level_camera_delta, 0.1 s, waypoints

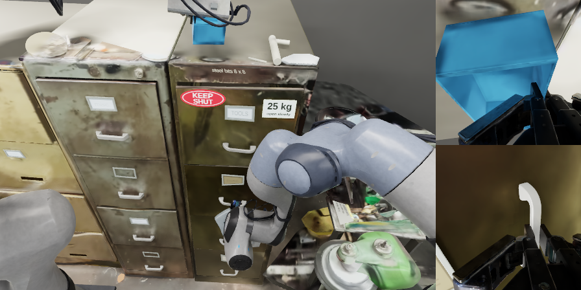R 63 957 690, -1 43 90, -18 89 -43, 13. L -68 268 814, -14 80 59, -99 -13 -6, 4. Camera 1828, 0 67 74, 100 0 0

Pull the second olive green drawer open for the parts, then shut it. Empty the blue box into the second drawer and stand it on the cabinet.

R502496528502499500487 L510520545496497486496
